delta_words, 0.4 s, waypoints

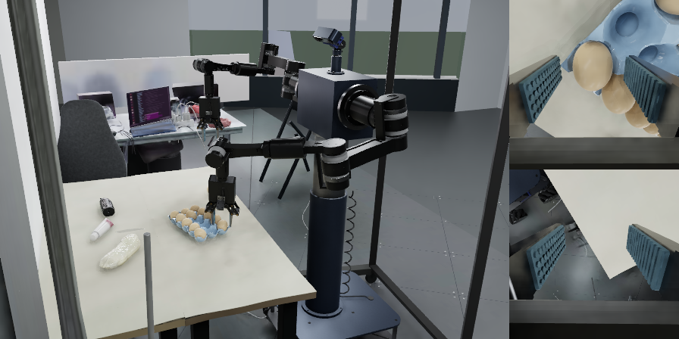R -211 663 2237, 0 100 1, -99 0 17, 56. L -122 811 1646, -4 96 29, -99 -7 9, 57. Camera 867, 0 34 94, 100 0 0

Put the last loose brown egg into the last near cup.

R open 2 L right 11 up 50 near 11 tipnear 1 open 1
